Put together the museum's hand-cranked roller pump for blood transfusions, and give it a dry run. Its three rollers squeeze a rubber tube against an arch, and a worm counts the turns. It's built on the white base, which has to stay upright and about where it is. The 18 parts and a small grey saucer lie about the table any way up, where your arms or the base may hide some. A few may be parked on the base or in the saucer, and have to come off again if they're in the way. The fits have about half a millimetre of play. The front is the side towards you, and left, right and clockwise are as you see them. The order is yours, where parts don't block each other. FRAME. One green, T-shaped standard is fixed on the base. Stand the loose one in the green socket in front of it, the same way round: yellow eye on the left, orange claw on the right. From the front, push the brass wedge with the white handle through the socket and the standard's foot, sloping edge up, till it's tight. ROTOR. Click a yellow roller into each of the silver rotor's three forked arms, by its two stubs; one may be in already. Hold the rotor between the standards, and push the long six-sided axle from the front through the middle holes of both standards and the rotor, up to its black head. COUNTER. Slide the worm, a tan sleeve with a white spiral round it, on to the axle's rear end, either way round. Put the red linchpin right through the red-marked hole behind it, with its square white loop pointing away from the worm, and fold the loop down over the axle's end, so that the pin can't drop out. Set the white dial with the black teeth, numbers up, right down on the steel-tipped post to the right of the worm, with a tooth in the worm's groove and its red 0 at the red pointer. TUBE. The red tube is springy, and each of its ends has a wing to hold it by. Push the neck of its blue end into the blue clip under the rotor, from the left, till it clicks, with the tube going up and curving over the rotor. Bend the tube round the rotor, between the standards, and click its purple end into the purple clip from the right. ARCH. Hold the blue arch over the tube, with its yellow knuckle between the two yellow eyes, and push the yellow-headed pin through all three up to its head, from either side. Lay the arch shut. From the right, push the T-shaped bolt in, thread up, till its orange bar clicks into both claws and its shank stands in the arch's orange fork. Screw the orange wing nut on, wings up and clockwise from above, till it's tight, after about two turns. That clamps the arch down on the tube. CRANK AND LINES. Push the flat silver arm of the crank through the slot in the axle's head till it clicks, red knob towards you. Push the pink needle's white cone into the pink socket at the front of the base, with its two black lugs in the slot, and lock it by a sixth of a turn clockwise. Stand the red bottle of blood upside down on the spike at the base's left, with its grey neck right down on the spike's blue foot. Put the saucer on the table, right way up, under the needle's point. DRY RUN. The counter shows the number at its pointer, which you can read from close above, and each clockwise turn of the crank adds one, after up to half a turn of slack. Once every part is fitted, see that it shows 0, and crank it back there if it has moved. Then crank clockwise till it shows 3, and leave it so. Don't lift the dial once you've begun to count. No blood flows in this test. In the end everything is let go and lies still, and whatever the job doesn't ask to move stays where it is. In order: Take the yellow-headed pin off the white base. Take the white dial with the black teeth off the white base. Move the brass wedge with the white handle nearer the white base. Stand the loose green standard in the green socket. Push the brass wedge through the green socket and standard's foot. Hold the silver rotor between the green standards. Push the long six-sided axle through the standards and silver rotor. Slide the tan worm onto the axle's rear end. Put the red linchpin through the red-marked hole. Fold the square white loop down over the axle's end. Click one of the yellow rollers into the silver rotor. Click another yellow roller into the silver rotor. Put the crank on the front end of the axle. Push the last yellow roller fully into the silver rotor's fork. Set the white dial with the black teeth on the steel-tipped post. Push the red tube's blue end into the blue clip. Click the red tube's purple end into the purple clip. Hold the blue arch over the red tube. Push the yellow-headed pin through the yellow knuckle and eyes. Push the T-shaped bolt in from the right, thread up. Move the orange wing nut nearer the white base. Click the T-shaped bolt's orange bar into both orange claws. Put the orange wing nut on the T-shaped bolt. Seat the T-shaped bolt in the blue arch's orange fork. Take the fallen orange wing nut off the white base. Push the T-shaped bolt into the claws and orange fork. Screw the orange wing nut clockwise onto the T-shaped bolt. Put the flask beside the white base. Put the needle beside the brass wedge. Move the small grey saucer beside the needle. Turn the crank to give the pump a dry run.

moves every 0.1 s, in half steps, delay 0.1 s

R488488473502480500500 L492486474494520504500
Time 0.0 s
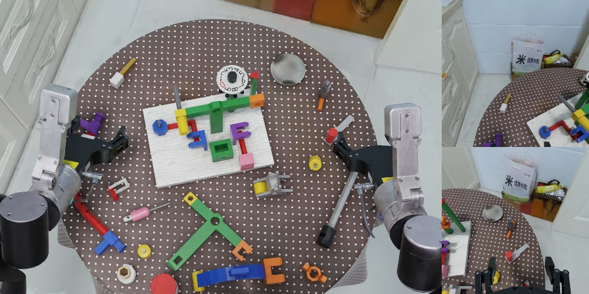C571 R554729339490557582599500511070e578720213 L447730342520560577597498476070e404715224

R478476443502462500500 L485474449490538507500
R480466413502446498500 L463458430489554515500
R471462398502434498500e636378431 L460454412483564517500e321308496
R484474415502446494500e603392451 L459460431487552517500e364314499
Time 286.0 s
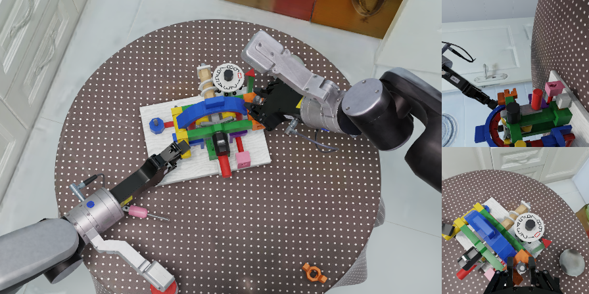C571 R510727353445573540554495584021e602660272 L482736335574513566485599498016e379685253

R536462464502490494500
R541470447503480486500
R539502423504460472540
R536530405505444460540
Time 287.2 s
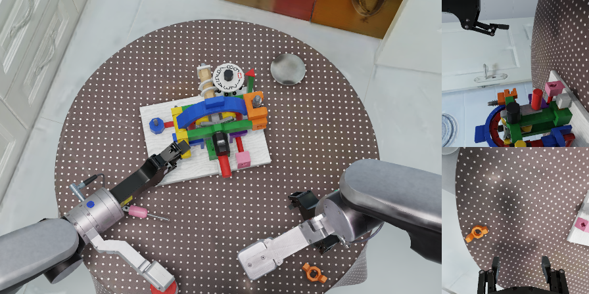C571 R532740302489599511445485582060e606644267 L482736335574513566485599498016e379685253

R521534416504448464500e461490541
R516524437502464474500e466500534
R506514466499482488500
R503506484498494496500
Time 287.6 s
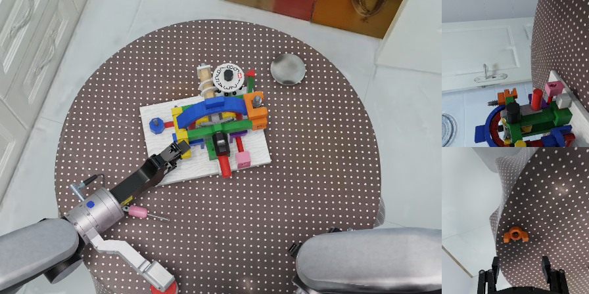C571 R536746288507599513421498561060e599642273 L482736335574513566485599498016e379685253

hold
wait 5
R502522502
R502540504
R502538502
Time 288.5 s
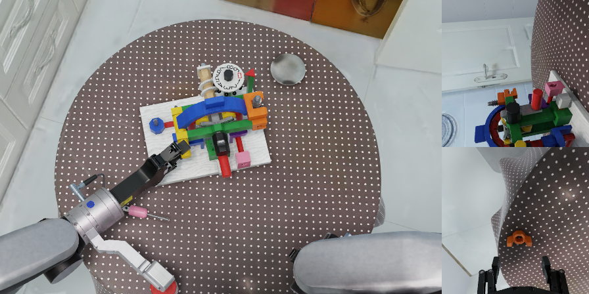C571 R536749287509599513419499559060e598643274 L482736335574513566485599498016e379685253

R502532502
R502530504e502530502
R502526502e506532500
R500518498496500500500
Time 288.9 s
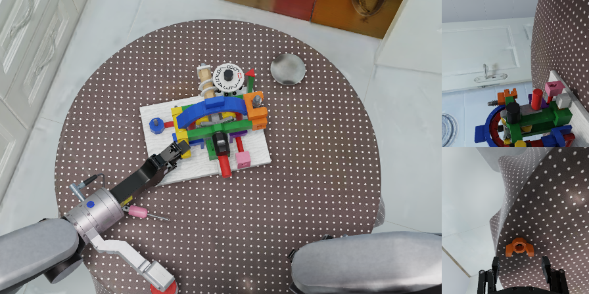C571 R537756288509599513419499559060e597647276 L482736335574513566485599498016e379685253

R500514500
R500514502
R500516502
R500516502e504522498
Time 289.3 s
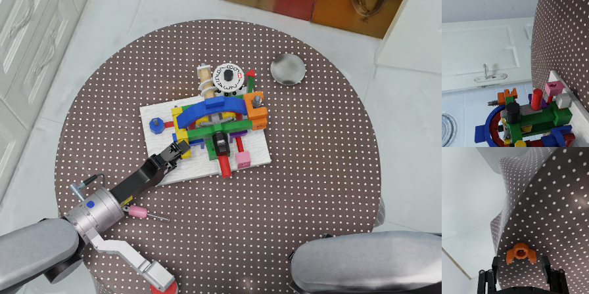C571 R537759287509599512419500559060e598650276 L482736335574513566485599498016e379685253

R500516502e506524496
R500510500500500500460
R500504500500500500460
R498500500500500500460
